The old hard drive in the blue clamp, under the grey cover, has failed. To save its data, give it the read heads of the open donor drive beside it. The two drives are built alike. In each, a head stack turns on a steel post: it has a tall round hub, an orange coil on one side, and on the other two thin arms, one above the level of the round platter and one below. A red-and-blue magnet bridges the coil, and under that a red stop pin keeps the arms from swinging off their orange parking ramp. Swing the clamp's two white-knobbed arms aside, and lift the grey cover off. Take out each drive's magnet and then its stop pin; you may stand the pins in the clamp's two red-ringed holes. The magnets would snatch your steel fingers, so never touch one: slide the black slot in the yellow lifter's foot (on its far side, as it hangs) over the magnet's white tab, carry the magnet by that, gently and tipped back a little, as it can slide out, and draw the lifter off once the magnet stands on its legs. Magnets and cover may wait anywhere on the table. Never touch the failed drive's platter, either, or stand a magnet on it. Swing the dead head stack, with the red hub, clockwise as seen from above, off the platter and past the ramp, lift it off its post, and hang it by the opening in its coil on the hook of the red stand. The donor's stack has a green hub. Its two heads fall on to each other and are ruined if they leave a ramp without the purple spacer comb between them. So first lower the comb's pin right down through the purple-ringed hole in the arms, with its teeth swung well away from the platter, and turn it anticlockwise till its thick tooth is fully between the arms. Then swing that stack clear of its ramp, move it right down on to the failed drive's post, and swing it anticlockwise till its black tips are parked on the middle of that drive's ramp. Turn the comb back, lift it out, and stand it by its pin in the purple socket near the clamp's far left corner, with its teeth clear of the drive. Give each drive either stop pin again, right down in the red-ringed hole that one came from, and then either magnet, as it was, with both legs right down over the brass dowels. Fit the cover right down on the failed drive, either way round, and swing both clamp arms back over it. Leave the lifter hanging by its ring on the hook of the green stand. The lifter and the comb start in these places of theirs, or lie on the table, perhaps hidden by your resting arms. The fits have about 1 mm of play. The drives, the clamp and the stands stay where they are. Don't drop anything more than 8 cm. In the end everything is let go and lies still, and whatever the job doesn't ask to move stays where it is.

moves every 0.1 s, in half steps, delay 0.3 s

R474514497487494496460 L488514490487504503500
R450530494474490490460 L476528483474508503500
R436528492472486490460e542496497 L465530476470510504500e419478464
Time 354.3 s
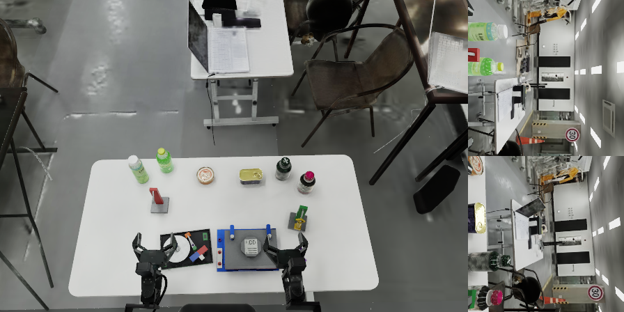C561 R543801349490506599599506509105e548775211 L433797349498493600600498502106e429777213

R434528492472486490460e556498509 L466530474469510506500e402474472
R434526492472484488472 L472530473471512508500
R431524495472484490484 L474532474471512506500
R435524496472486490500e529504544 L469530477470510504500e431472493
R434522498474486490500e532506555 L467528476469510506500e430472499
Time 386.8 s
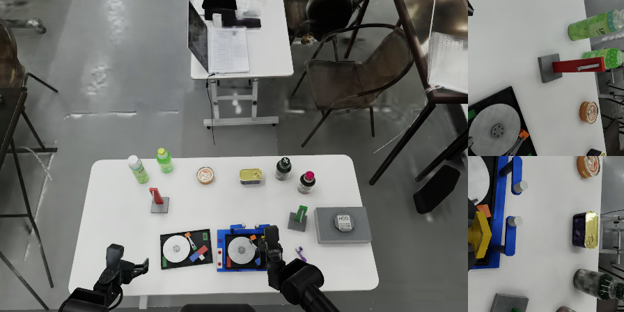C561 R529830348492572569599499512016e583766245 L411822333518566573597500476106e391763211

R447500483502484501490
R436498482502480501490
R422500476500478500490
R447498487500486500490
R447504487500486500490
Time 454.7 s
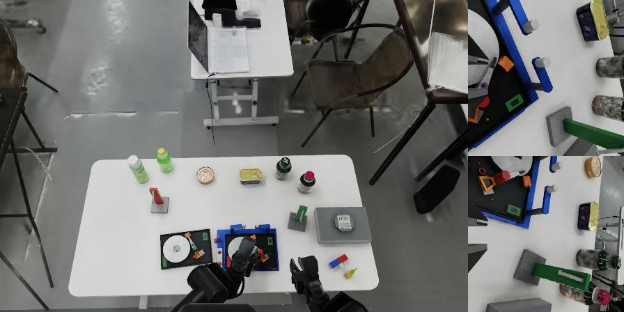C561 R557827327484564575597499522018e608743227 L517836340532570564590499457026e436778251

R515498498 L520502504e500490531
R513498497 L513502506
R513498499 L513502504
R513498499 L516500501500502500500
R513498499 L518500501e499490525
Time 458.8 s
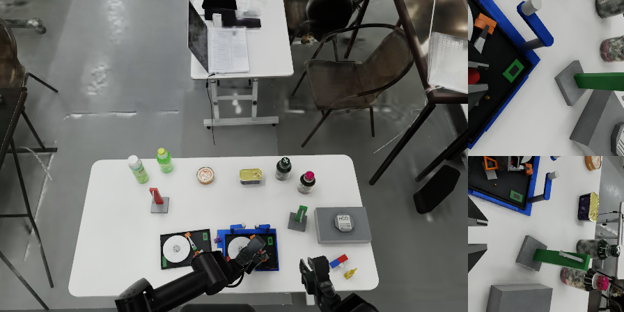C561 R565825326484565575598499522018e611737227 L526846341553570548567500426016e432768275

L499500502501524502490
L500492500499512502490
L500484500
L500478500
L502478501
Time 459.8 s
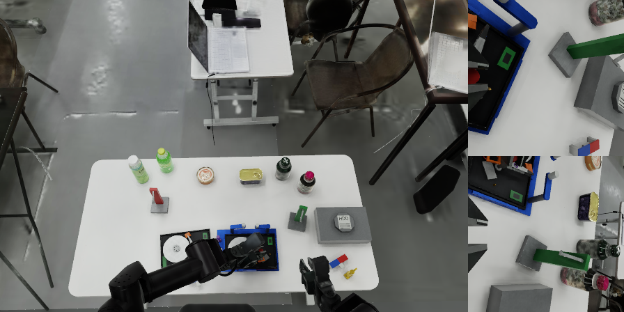C561 R565825326484565575598499522018e611737227 L526842340562571533547500412016e426762282

L459472505499480473490
L440490500496474472490
L445488495494474471490
L447484497494476471490
L446486499496476472490
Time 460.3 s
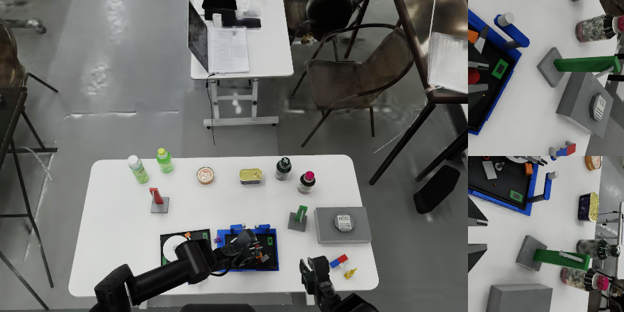C561 R565825326484565575598499522018e611737227 L521834342567563539555494417016e417763279

L448486500496474472490
L451488497494474469490
L455490498494474469490
L459492497496474472490
L448492500494478476490
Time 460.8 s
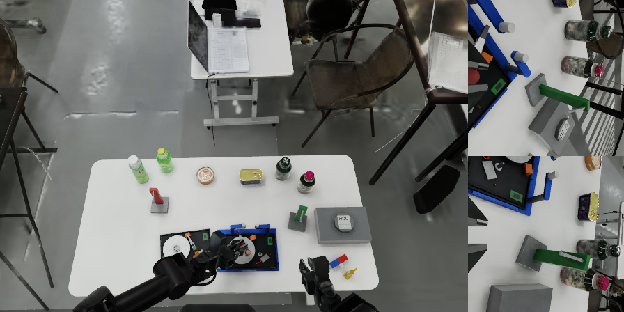C561 R565825326484565575598499522018e611737227 L508829343571546553568475431016e406767267

L433490502496480478490
L434488506497482481490e477504456
L451494505496482478490
L459496507496476472490
L456500510496474470490
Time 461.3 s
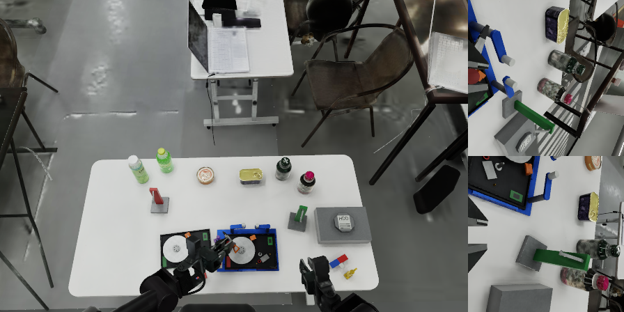C561 R565825326484565575598499522018e611737227 L494826344567532566573456447016e401769255

L454504508496474472490
L447504512496474472490
L449502512496476470490
L446502514496474472490
L446502514496474472490
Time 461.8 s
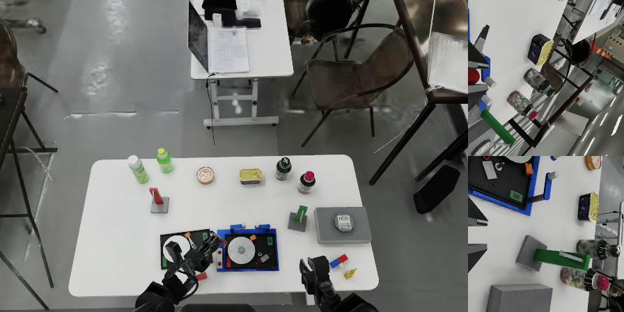C561 R565825326484565575598499522018e611737227 L482825347558518579569437464016e403773246

L446500514496474470490
L444502515496474472490
L444500513496474472490
L444500513498474470490
L448500514498474470490e531510480
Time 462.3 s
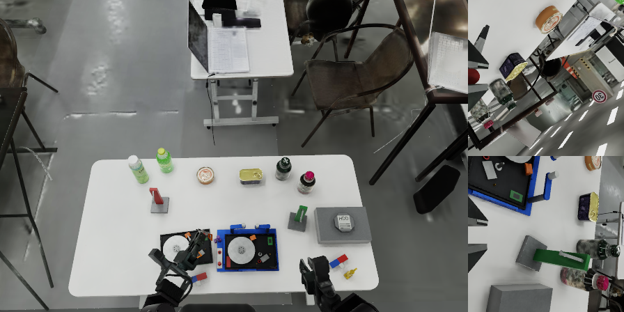C561 R565825326484565575598499522018e611737227 L467825351542508590556420481016e408775240

L450502515496474472490
L446502516496474470490
L443502517496474470490
L439506524497474472490
L438510528497476474490
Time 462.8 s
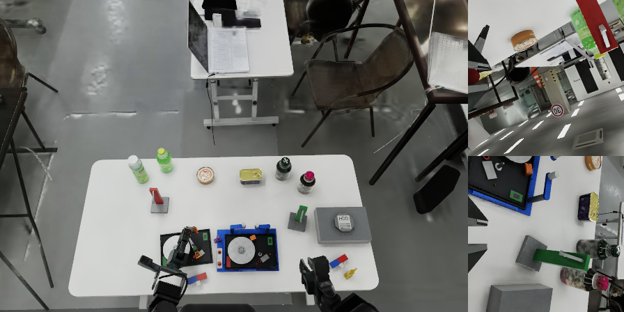C561 R565825326484565575598499522018e611737227 L453825355521503598536407495016e414778237

L456506523499484483490
L467500520499484481490
L467504520499478475490
L462504525498474470490
L457506525498474470490e514500525
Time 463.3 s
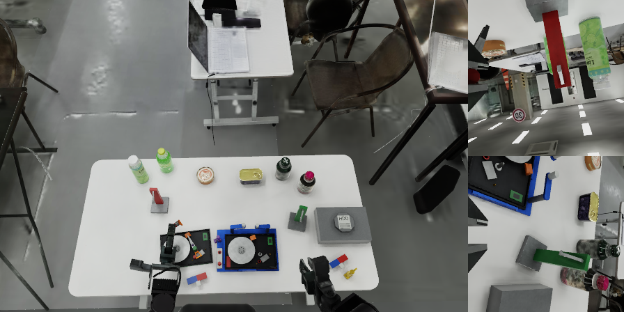C561 R565825326484565575598499522018e611737227 L440828360502504600515401503016e418779238

L453506526498474470490e508498529
L454504529499476473490
L455502527499476475490
L462502525500480479490
L469502520499484483490e497496526
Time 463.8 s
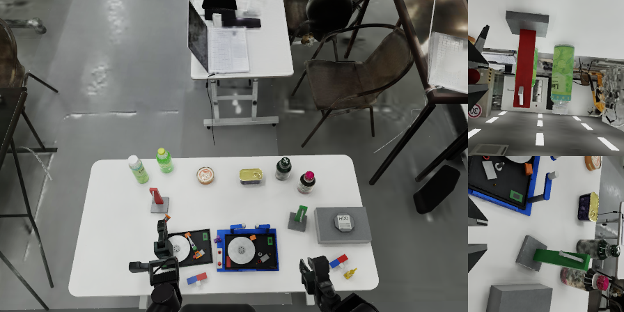C561 R565825326484565575598499522018e611737227 L429831365482509598488401507016e423779242

L482500512501490490490e486496519
L490494512502494494490
L488500511500494492490
L487500511499492489490
L487500509500492492490
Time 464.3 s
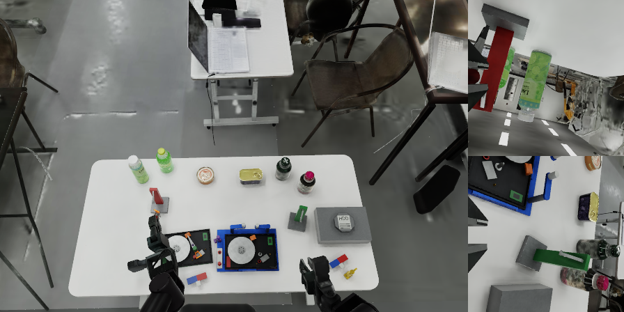C561 R565825326484565575598499522018e611737227 L421832369469514594472404505016e424778247

L489498509500494492490e487494517
L487500509500494492490e482494518
L490494512502496494490
L498496508
L499498504
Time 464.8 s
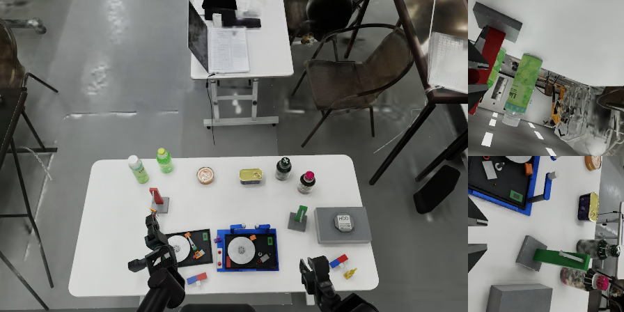C561 R565825326484565575598499522018e611737227 L417834370464518592464407505016e424778250

hold
L501496502
L501496502
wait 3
L502496507
L504494514501500498490
L503498518
L501502519
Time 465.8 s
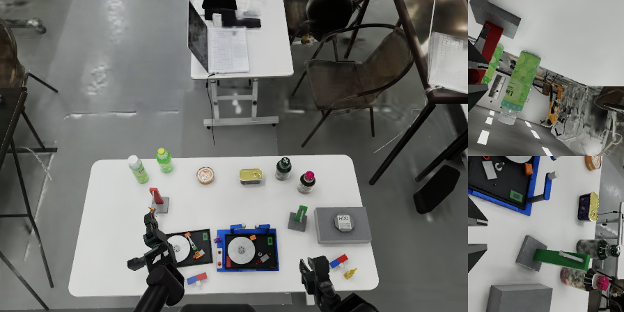C561 R565825326484565575598499522018e611737227 L416833372463519591462408504016e423777252

L499504518e494490529
L499502518e491490531
L499498516
L499502512
L499506510
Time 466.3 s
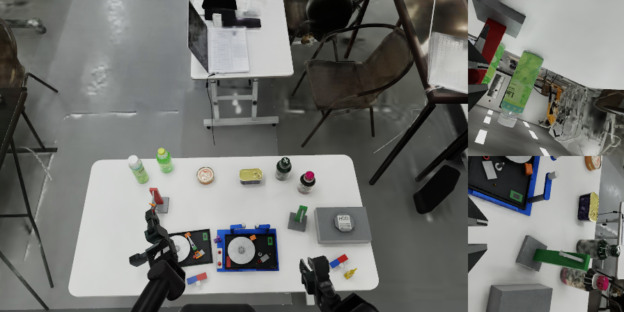C561 R565825326484565575598499522018e611737227 L417833376463519591460408503016e423776256

L501508511
L502506507
L501506502e491492516
L502504501e488494511
hold
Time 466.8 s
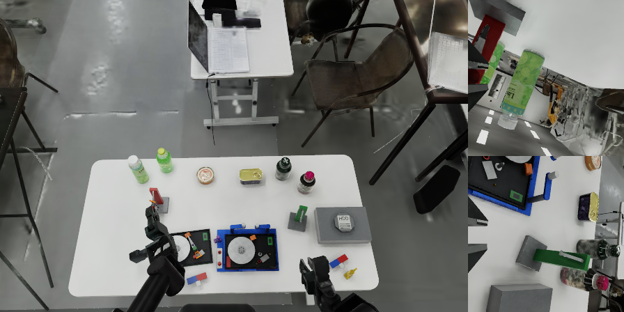C561 R565825326484565575598499522018e611737227 L416834379463519591461408503016e424775260

hold
L497502497
L497504497
hold
hold
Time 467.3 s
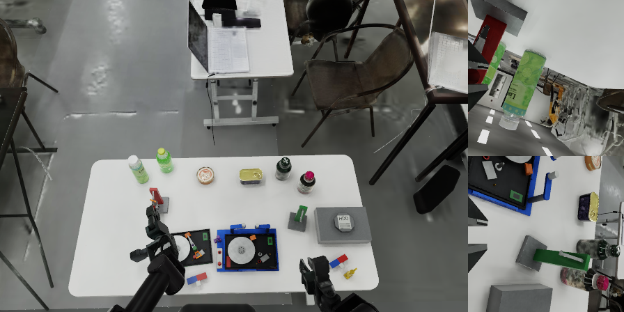C561 R565825326484565575598499522018e611737227 L417834380464519591461408503016e423774262

hold
hold
L500500500500500500525
L500500500500500500525
L500500500500500500521
L500500500500500500506
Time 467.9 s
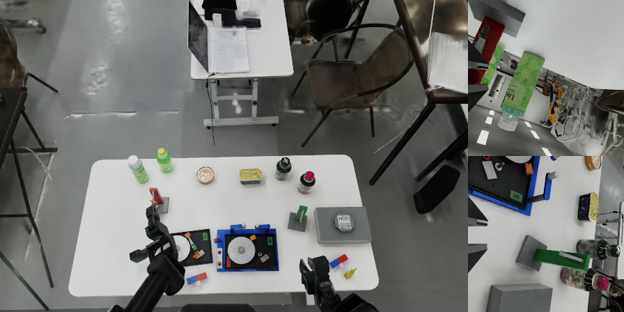C561 R565825326484565575598499522018e611737227 L417834379464519591461408504017e422774262

hold
hold
hold
hold
hold
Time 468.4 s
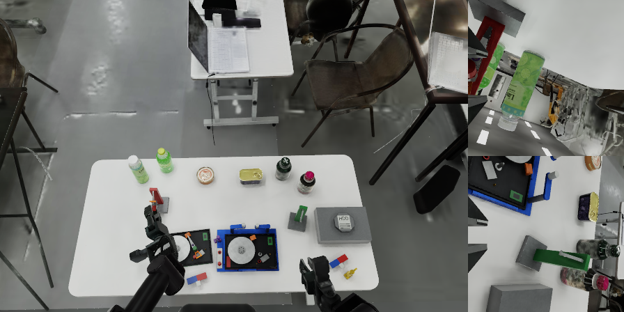C561 R565825326484565575598499522018e611737227 L417834379464519591461408504040e422774261

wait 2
L508496479
L518492459
L524494446
L524494446
L531498463496516499487
L541504480492530500487
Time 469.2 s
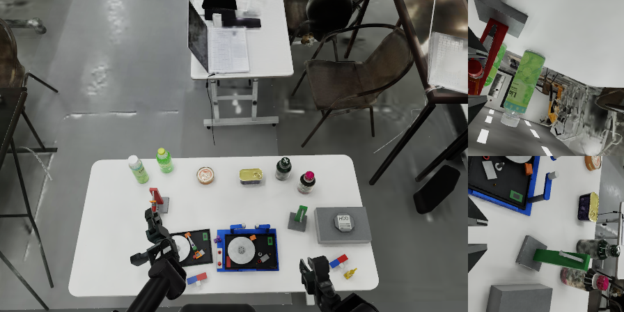C561 R565825326484565575598499522018e611737227 L418833374463518591462408503040e420775257

L538502490491536504491
L544500492491538504500
L544500492491538502500
L543502489491538502500
L541502489490536507500
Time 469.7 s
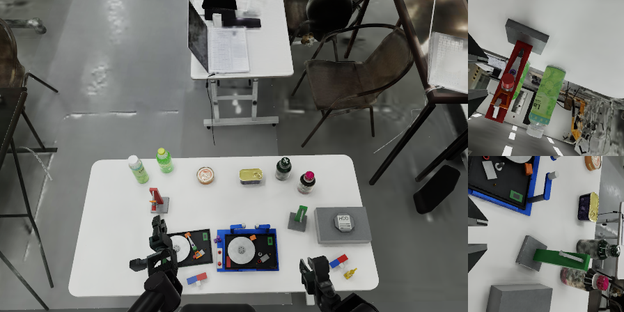C561 R565825326484565575598499522018e611737227 L427833368482524595464408516028e411775249

L540500491488536511500
L543496494488536511500
L541496495490534514500
L543496496489534516500
L543496496490534514500
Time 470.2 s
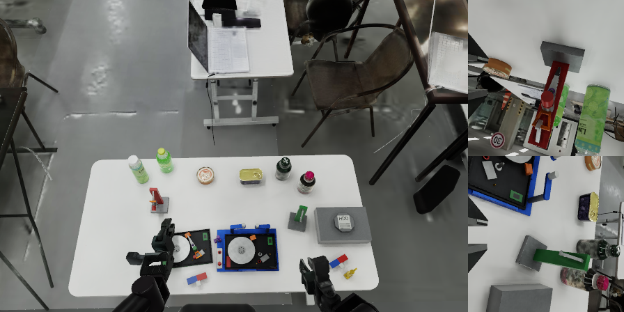C561 R565825326484565575598499522018e611737227 L438834366512534593478409536028e399770249

L540494497491532516500
L539496494490530520500
L541496495490528522500
L540496497491528524500
L541496495491528524500
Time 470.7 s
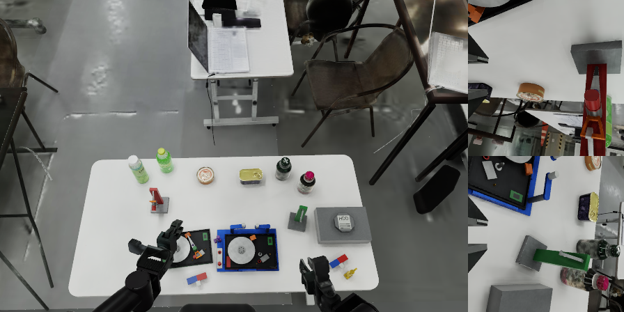C561 R565825326484565575598499522018e611737227 L448834363532547582503413548028e392765254

L541494495491526524500
L540494497492526527500
L540494497492526527500
L540494497494522529500e518500526
L542494497496520530500e525504524
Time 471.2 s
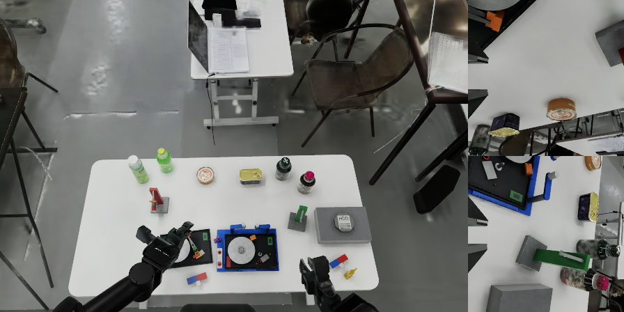C561 R565825326484565575598499522018e611737227 L457835361538563568535422552028e391761261

L545494494496518530500
L542494497495518532500
L545494496496518530500
L542494497497518532500
L538498496498516535500
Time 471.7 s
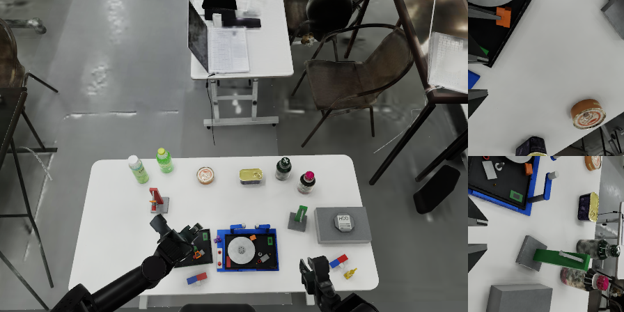C561 R565825326484565575598499522018e611737227 L465836359529577557564440548028e396761268

L540496497501514534500
L539496494503510534500
L539498494502510536500
L530498498500506521500
L525496501501506517500
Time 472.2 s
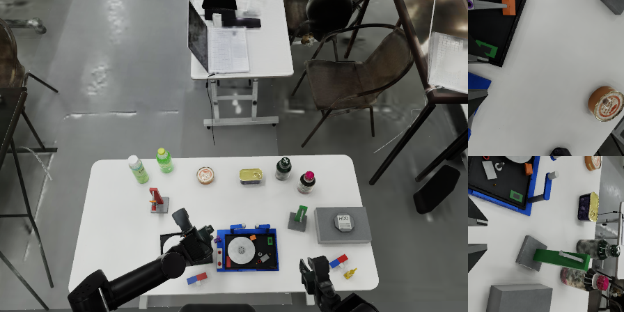C561 R565825326484565575598499522018e611737227 L474835358510584553585465540028e405760277

L517498499502504523500
L528498496502506521500
L519498499503504513500
L513498499501504511500
L513498499502504515500
